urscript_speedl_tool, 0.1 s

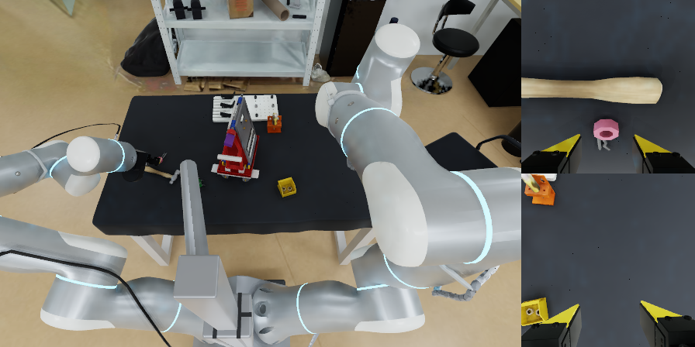R 292 715 632, -3 99 17, 98 0 18, 48. L -412 921 666, 16 82 55, -95 -2 30, 41. Camera 965, 1 84 55, 100 -2 0

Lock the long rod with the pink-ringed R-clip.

speedl(in_tool([0.000, 0.000, 0.000, 0.00, 0.00, 0.00]), a=5) # right
rq_move(111) # right
speedl(in_tool([0.000, -0.001, 0.046, 0.00, 0.00, 0.00]), a=5) # left
rq_move(130) # left
